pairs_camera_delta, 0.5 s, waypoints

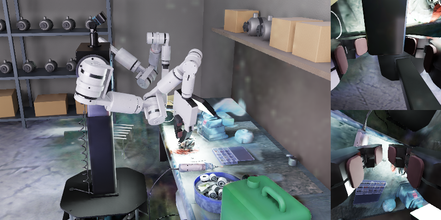R 82 153 1737, -6 76 65, -46 -60 65, 23. L -13 -8 2116, -5 94 34, -1 34 -94, 64. Camera 914, 0 -94 -34

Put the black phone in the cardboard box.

R: position x=+0 y=+0 z=+0 rotation rx=+0.0 ry=+0.0 rz=+0.1 grip=+1 | L: position x=+4 y=-9 z=-1 rotation rx=+0.4 ry=+0.7 rz=-0.3 grip=-2
